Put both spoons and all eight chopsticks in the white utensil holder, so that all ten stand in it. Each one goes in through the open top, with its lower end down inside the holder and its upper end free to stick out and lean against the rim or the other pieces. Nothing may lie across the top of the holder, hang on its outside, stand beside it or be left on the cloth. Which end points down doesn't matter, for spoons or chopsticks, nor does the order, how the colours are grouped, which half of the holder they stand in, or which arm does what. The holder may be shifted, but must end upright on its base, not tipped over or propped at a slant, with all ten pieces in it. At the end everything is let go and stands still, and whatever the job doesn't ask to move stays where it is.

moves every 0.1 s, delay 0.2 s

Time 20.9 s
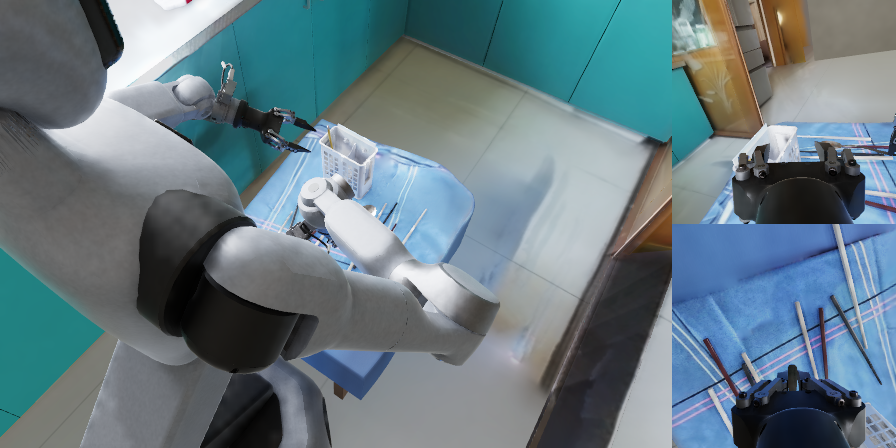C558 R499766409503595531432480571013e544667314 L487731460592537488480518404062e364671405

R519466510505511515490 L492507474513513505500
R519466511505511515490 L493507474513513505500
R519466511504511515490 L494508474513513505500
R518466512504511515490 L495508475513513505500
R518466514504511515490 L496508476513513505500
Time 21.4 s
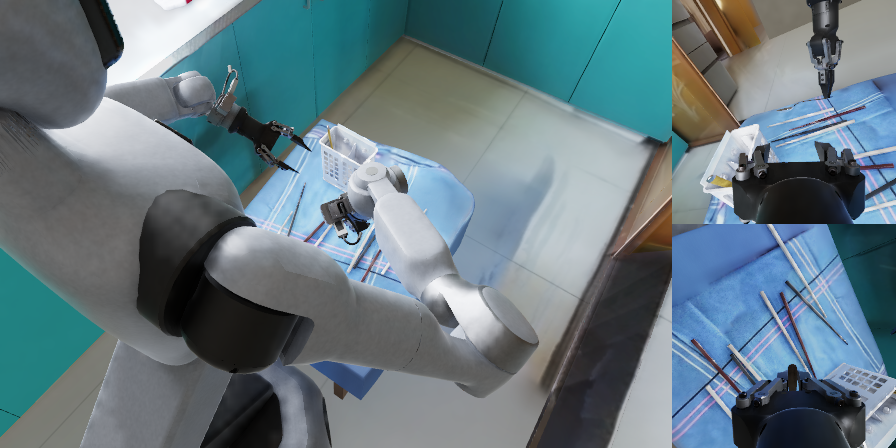C558 R508748413482590540460456580013e551660301 L482737446582553477453537420062e358667406

R518467513504511516490 L496508477513513505500
R518467515504511516490 L497507478514513505500
R518468514503511515490 L498507478514512504500
R516468516503510515490 L499507479513512504500
R516467517503510515490 L498509479513512505500
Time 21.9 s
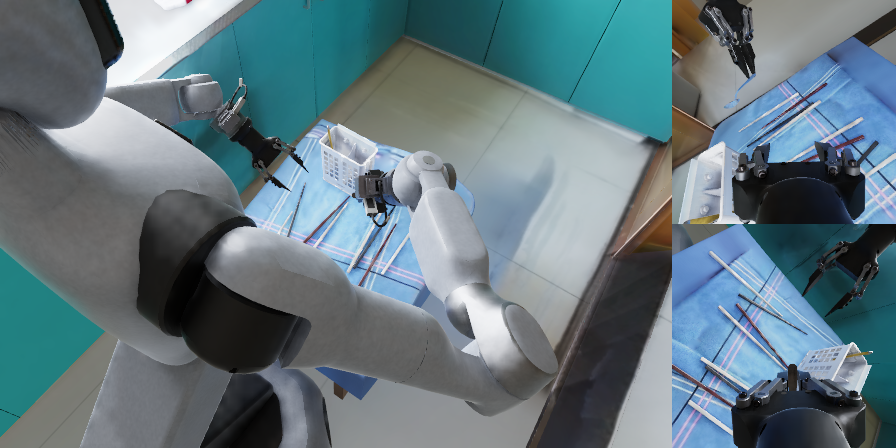C558 R514732420465579550491444582013e554657294 L480742434570567474433548444062e356665407

R515468518503511515490e497505498 L499509480513512505500
R514468519502511516490e496506499 L500507481513512505500
R510470520501511517490 L501507482514512505500
R510469521502511516490 L501507482514512504500
R508470521501511515490 L502508481513512504500
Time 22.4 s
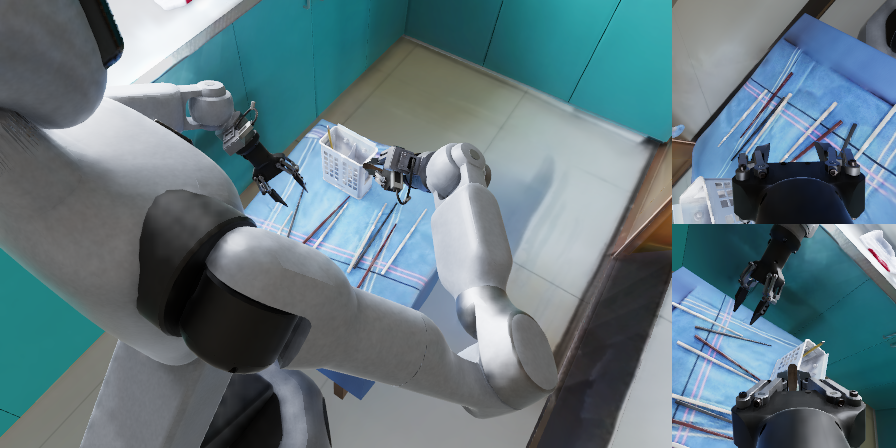C558 R519716428454565561523443579013e553658293 L479747426557579479418551473062e356664408

R507471522501511515490 L501508482513511505500
R504471523501510516490 L502507483513511505500
R504473523501511517490 L502507483513511505500
R503476522501511516490 L503508485513511505500
R501478521501511516490 L503508485513511505500
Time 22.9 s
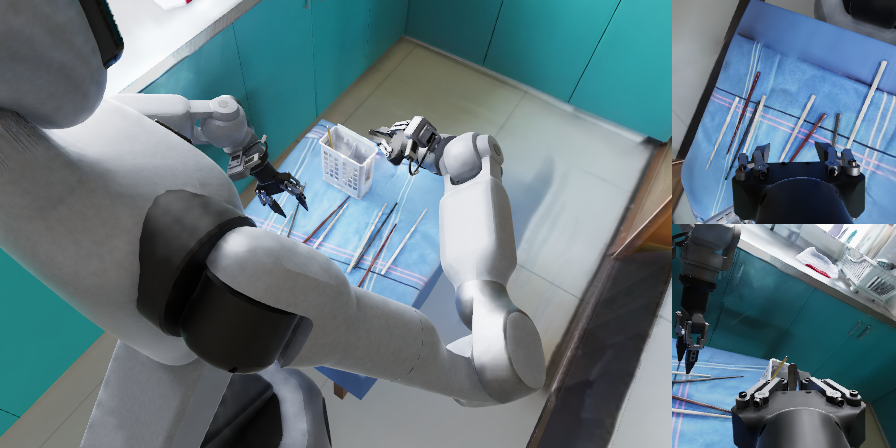C558 R521701439449549571553453571013e551661296 L478752419545589490411545503062e359665408

R500479520500511516490 L502507486513511506500
R500481519500511516490 L502507486512511506500
R500482518500512516490 L503507488513511505500
R499485516500511516490 L502507489513510505500
R498490509501506509490 L501504491507506504500
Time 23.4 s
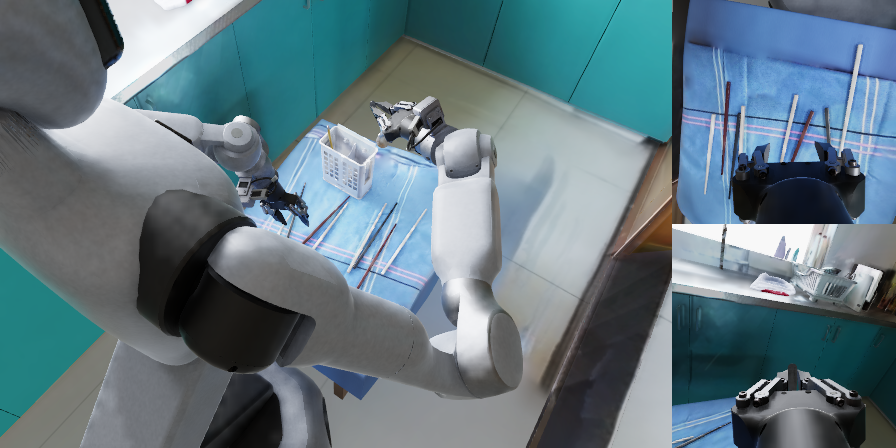C558 R521691450453535581578473557013e546667299 L479757413534594505410531530062e365668409

R499491508500507509490 L502504492506506504500
R501490509500509511490 L501505497509507504500
R497491508500506509490 L502505492507506503500
R499493506500506509490 L500504494507506504500
R501491507500508510490e484513501 L501504496508506504500
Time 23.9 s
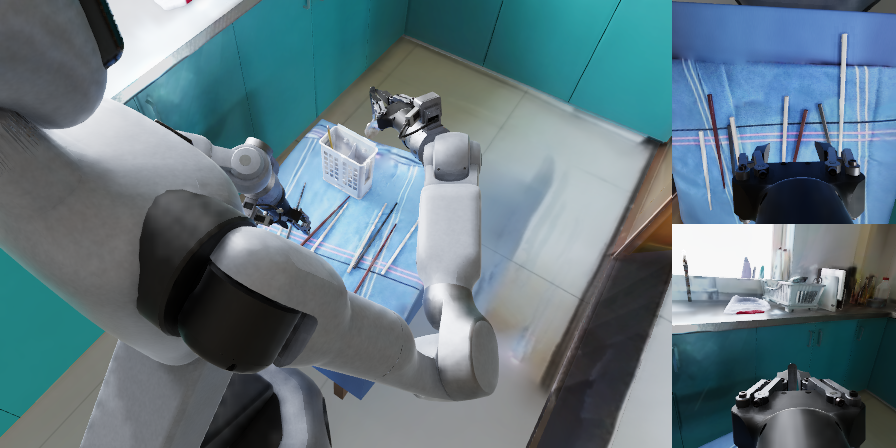C558 R520687455459526587589491544013e540673300 L479760410528595517413517546062e371671409

R499493506500507510490 L501504494508506504500
R499493504501504506490 L500504496505504503500
R501495504500505505490 L501505496505504502500
R502495506500506507490 L499506499507505503500
R499494504501504506490 L499505495504504503500
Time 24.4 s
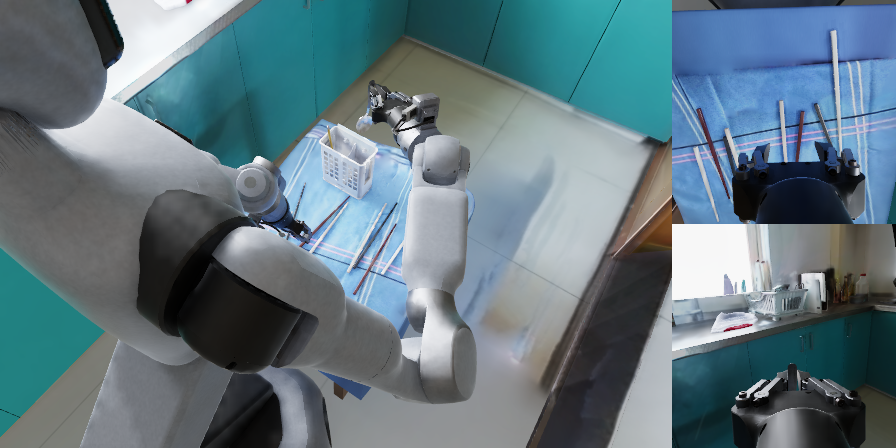C558 R520685458466522591594504534013e534678300 L479762409524593526417506555062e375673408

R501496501500502503490 L500502497
R501497500
R501496501
R501497501
R501497501
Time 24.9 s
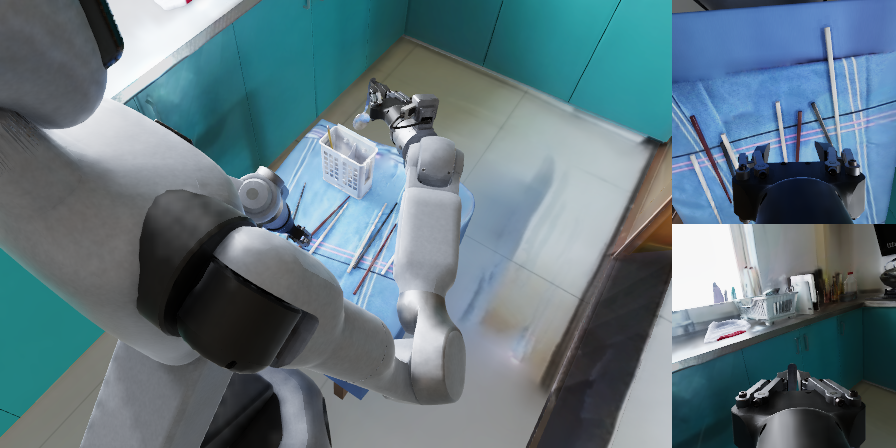C558 R520684459469520593595511530013e531680301 L479763408522593530419500559062e377674407

R500498500
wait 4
R500507501 L500504500
R499515501 L500507500
R498527501 L500509499
R496535500 L500509498
R496540500 L500510498
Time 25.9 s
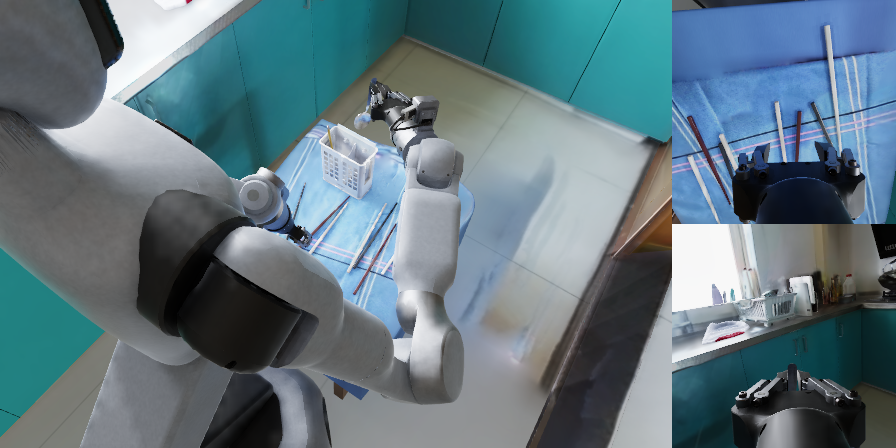C558 R521686460469519593595510529013e530681301 L480765408522593530419500559062e378675407

R497541500 L501510499
R497542500 L500509499
R497542500 L500509499
R496541500 L500509499
R496540500 L500509498
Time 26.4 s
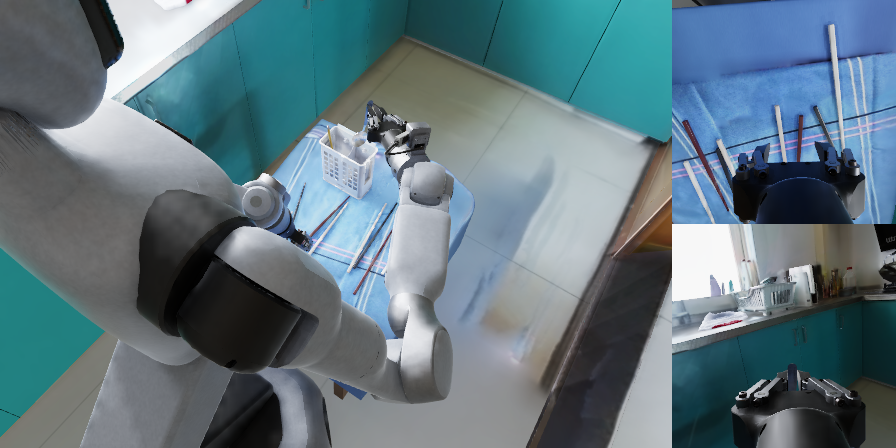C558 R520703461469519593595510529013e527683302 L480769408522593530419500559062e379676406

R497537499 L500509499
R497536499 L500510498
R498533499 L499509499
R497531500 L499509498
R498528500 L500509499
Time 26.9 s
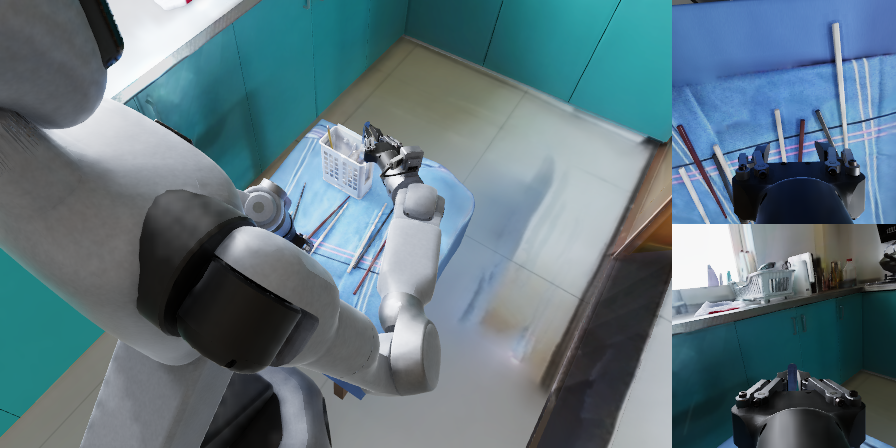C558 R519720461469519593595511529013e523685305 L480773408522593530419500559062e380676405

R498526500 L500509499
R498525500 L500509499
R498522500 L499509499
R498514500 L499506498
R499512500 L499506499
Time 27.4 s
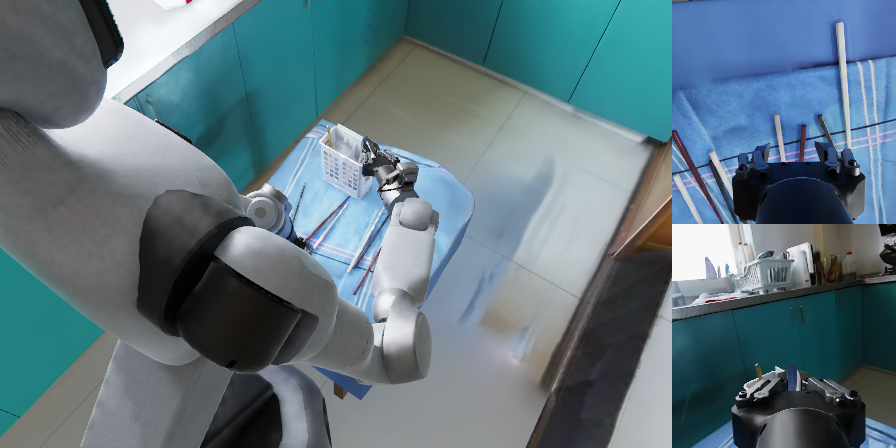C558 R518732461469519593595511529013e520685309 L480777408522593530419500559062e380677405

R499511500e504497506 L501506498
R498511499e505497505 L500506498
R499511499 L500505498
R502510499 L500505499
R500509500 L500506499
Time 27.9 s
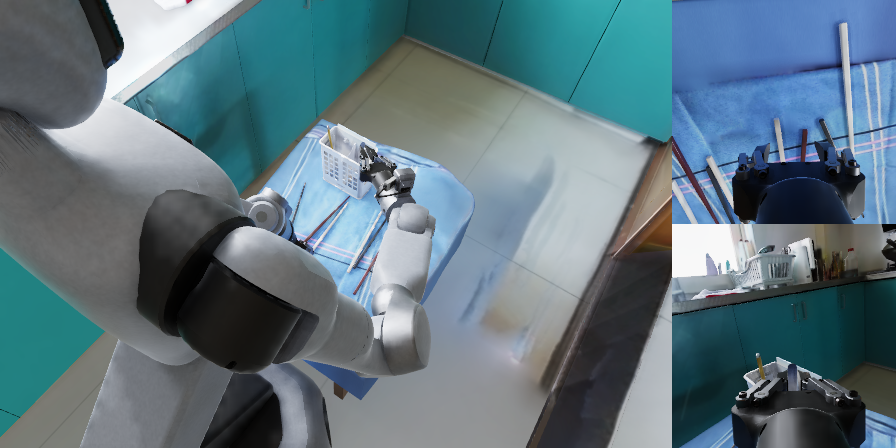C558 R517738462469519593595511530013e520685312 L480780408522593530419500559062e381678404

R498505500 L500504499
R498506500 L499505499
R498507500 L500506499
R498506499e505497503 L500506498
R498503499e506496501 L500503498
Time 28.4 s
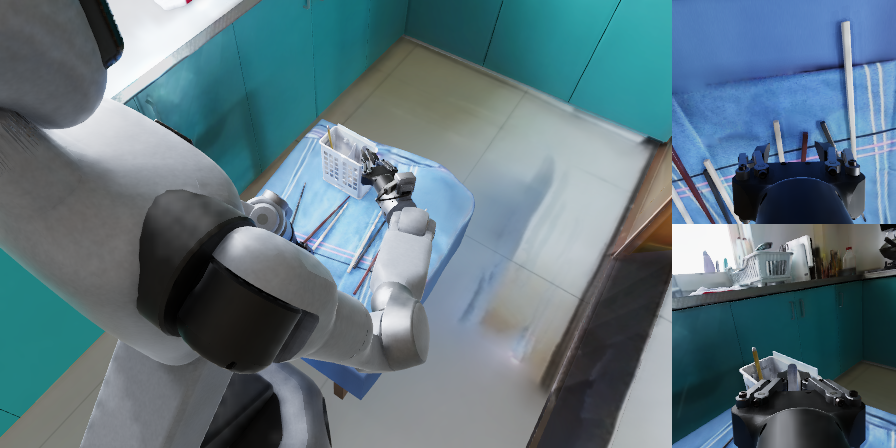C558 R518741462469519593595511529013e520685314 L480782408522593530419500559062e381678403

R500502499
R501502499
R502502499
R502501499
hold
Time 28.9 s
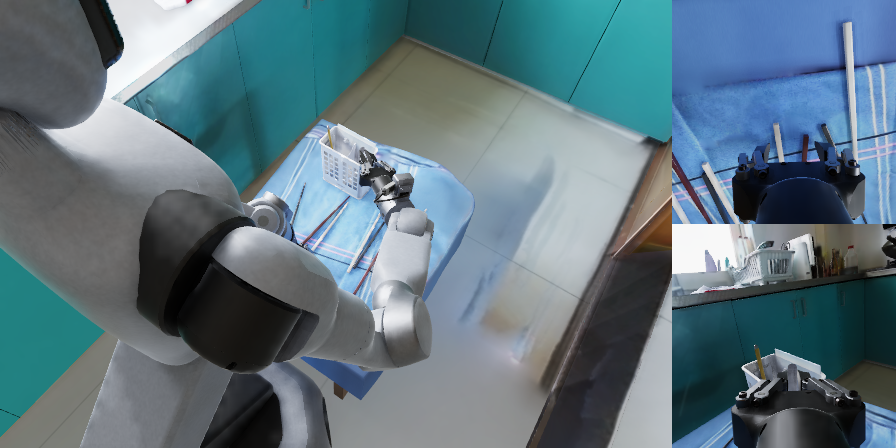C558 R517742462469519593595511530013e521684314 L480783408522593530419500559062e382679403

hold
hold
hold
R500500500501500500522 L500500500500499500460
R500500500501500500522 L500500500500499500460
R499501500500500500519 L500500500500500500460
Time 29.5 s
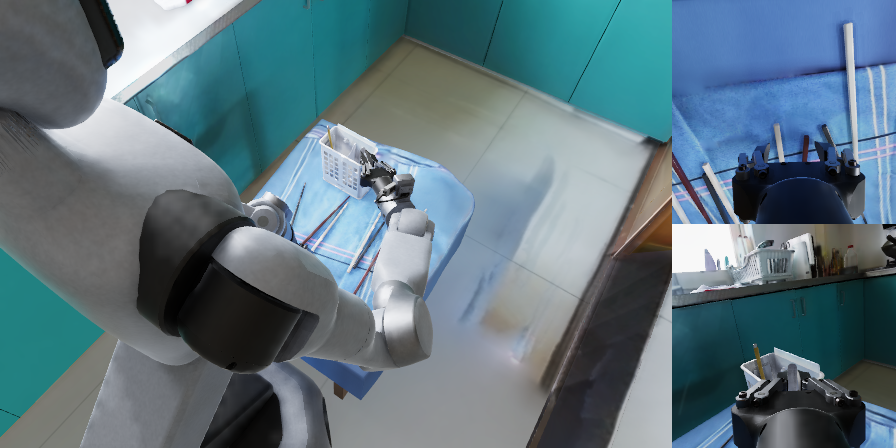C558 R517742461469520593595511529013e521684314 L480783408522593530419500559062e382679403

R498500501500500500506 L500500499500500500467
L499500500500500500479
L499500500500500500488
L500500500500500500488
L500500500500500500488
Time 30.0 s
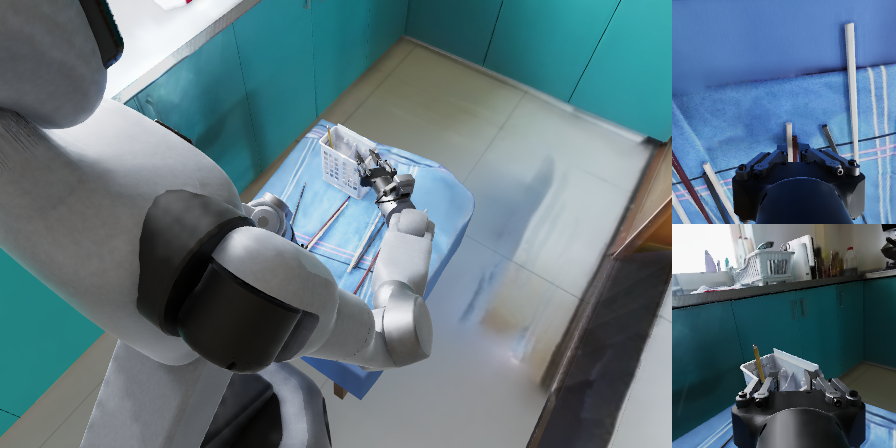C558 R518742462469519593595511529033e521684314 L480783408522593530419500559013e382679403

R501493496499498498500 L498491501499499500490
R502485493499497496500 L496481501499498499490
R505484487500495492500 L493471505497496497490
R502489483500493490500 L489467505495494496490
R501494486500494492500 L491473507496494497490
R500498483499492490500 L492473506494492496490
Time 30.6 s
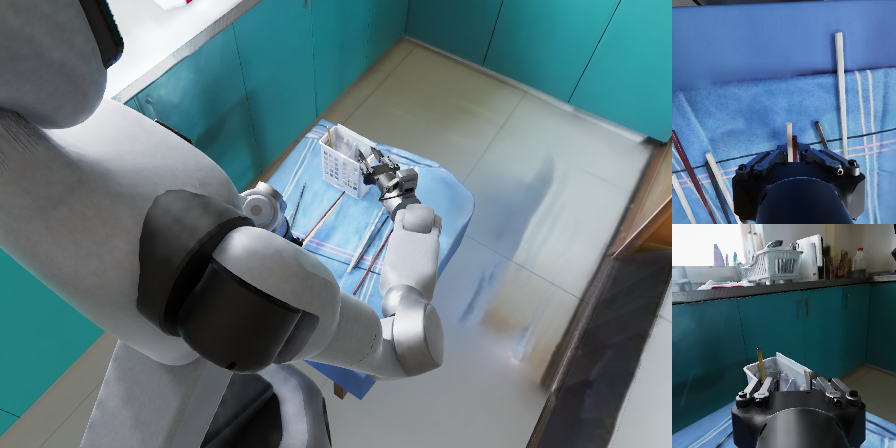C558 R519737458466522591594503534033e526682310 L477776408522593528417504555013e376676405

R499501478499489486500 L490469507491490494490
R503501476499488484500 L488465514491488493490
R500502478499488484500 L490465514491488492490
R498503478499487484500 L492465514491488492490
R498504478499487484500 L492465516491488492490
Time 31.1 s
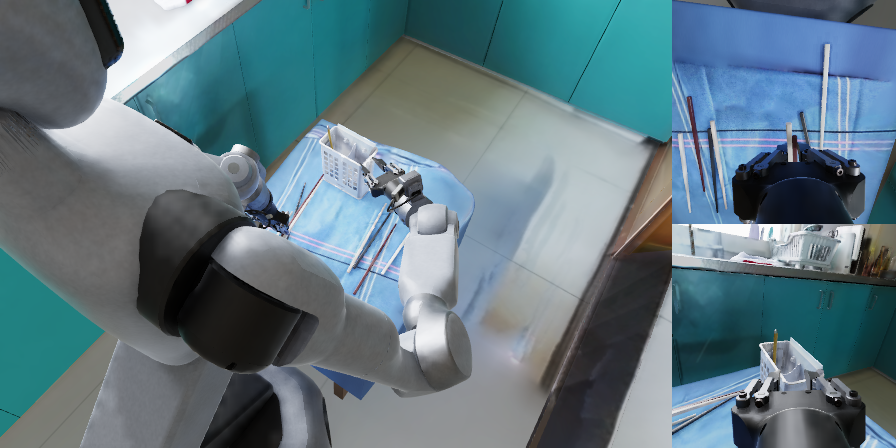C558 R519738448457533584585483550033e534678303 L470761412526595518409518538013e363669407

R500505479499488484500 L494465517491489492490
R498506479499488485500 L493466519491489492490
R498506480499488485500 L496466520491489491490
R498506480498488485500 L496466521491489491490
R498505481498488485500 L497467521491490491490
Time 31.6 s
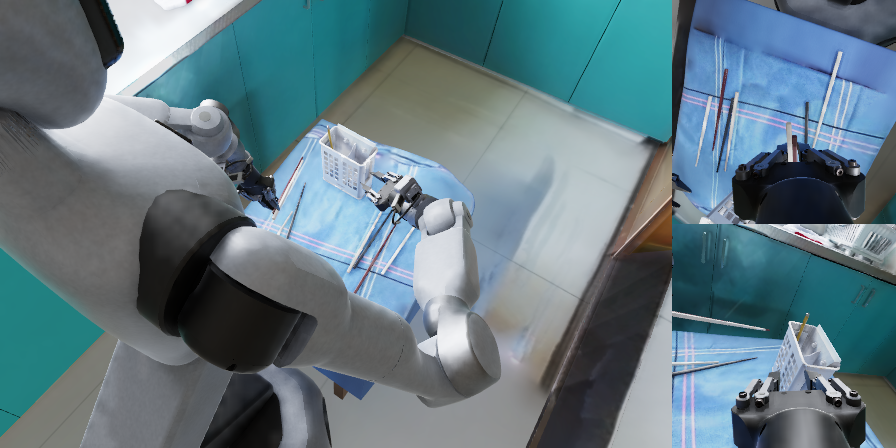C558 R519742437452548573565463567033e542672299 L466745419537593507408536514013e350659409

R498506482499488485500 L498467522491490491490
R498507482499488485500 L499468522490490491490
R497506481498487485500 L500468523490490491490
R497505483498487485500 L500469525490491491490
R498505484498488485500 L501469525490491491490
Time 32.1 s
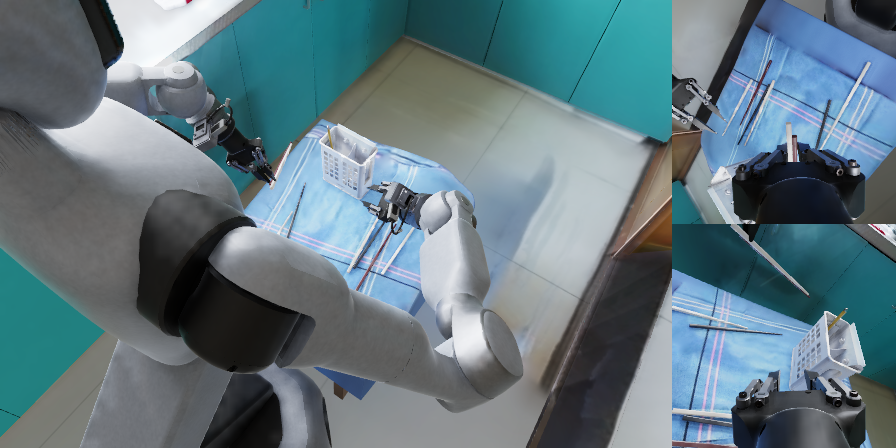C558 R519746427453563561537451579033e547666297 L465728427552586498415551489013e340648409

R498507483498488485500 L502470526490491491490
R498507484498488485500 L503471525489491490490
R497507485498488486500 L504471526489491490490
R497506485498488486500 L504472527489492491490
R498506485498488486500 L506471526488493491490
